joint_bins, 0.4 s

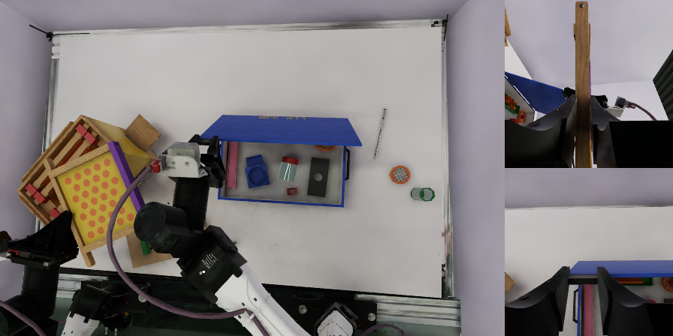R joints 51 99 93 -15 48 17, 405 -20 301, 97 -2 -24, -2 -100 -1, 30. L joints -15 26 32 -1 -7 -89, 256 226 339, 99 -12 7, -7 -1 100, 14. Camera 327 -194 896, 5 13 -99, 4 -99 -13

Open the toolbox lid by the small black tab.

112 154 158 139 115 114 47 128 128 128 128 128 128 0
